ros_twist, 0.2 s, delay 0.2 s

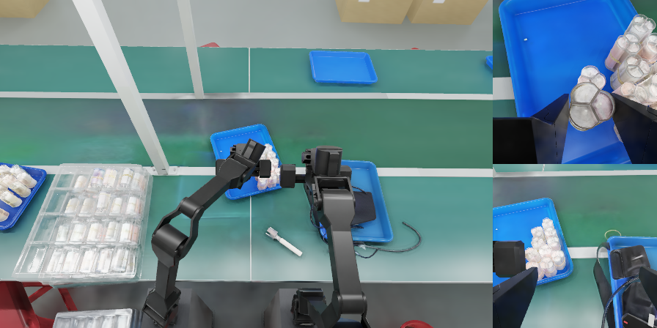R 349 -214 278, 76 -1 -65, -1 -100 0, 86. L 461 -24 118, 63 -3 -77, -2 -100 2, 29. Camera -83 -22 950, 56 -1 -83, 0 -100 1

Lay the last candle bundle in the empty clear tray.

right_twist: {linear: {x: 0.000, y: 0.000, z: 0.000}, angular: {x: 0.00, y: 0.00, z: 0.00}}
right_gripper: {position: 0.086}
left_twist: {linear: {x: -0.089, y: 0.258, z: 0.049}, angular: {x: -1.07, y: 0.32, z: 1.38}}
left_gripper: {position: 0.000}
